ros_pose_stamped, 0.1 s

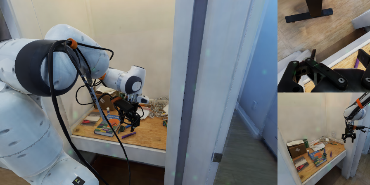R 394 79 252, -25 10 -96, 20 98 5, 88. Camera -88 -355 764, 74 53 -42, 57 -82 -3
pose: {position: {x: 0.3940, y: 0.0794, z: 0.2524}, orientation: {x: -0.094, y: -0.986, z: -0.037, w: 0.133}}
gripper: {position: 0.0876}

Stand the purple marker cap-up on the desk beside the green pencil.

pose: {position: {x: 0.4289, y: 0.1137, z: 0.2388}, orientation: {x: -0.117, y: -0.983, z: -0.040, w: 0.136}}
